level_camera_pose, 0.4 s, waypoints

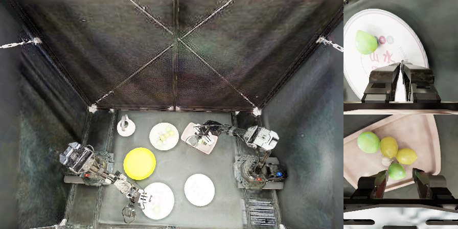R 191 1207 422, -6 99 -8, 61 -3 -79, 49. L -140 1235 65, 40 89 -22, -87 45 19, 0. Camera 1252, 0 89 45, 100 0 0
R548802355494599492561497421049 L465809266540589478413545519000

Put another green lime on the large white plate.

R546808356492599493561499421050 L463810267538590479412542520000
